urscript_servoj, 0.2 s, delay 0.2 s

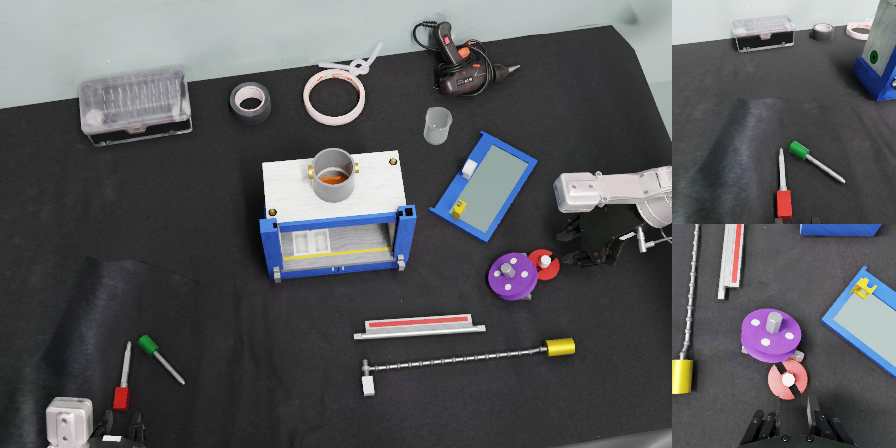R joints 87 48 -125 -54 51 -16 60, 480 -312 60, 4 53 -85, 100 -6 1, 24. L joints 30 85 31 -125 -64 -13 33, 335 308 35, 80 -14 -58, -17 -98 0, 25. Camera 88 58 1110, 41 -6 -91, -14 -99 0
servoj([1.5191, 0.8397, -2.1750, -0.9428, 0.8948, -0.2733, 1.0556]) # right
rq_move(167) # right
servoj([0.5274, 1.4813, 0.5399, -2.1837, -1.1145, -0.2315, 0.5714]) # left
rq_move(165) # left

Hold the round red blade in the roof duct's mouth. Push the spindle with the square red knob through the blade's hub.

servoj([1.5171, 0.8928, -2.1805, -1.0725, 0.9222, -0.1320, 0.9108]) # right
rq_move(172) # right
servoj([0.4462, 1.3405, 0.5312, -2.1093, -1.0784, -0.1102, 0.5192]) # left
rq_move(169) # left
